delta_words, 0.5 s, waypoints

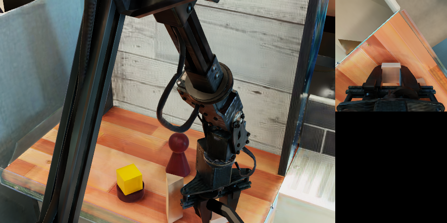R 63 488 468, -1 100 2, -92 0 -40, 28. Camera 513, 0 57 82, 100 0 0

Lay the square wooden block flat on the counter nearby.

R left 1 down 10 near 1 tipaway 0 close 28
